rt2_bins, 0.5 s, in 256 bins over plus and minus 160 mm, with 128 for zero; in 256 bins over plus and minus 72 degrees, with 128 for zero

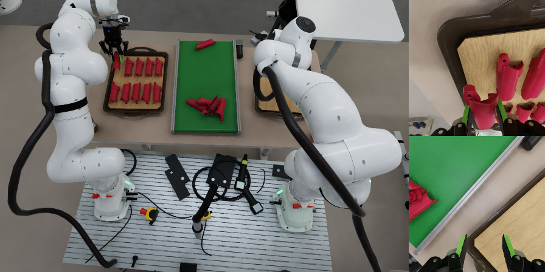R 455 -237 188, 18 18 -97, 70 -71 0, 57. L 600 458 80, -50 -1 -87, 3 -100 0, 39. Camera -274 3 1085, 42 0 -91, 4 -100 1

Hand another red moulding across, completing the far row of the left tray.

0 128 128 128 128 128 128 89 128 128 127 128 128 128 255
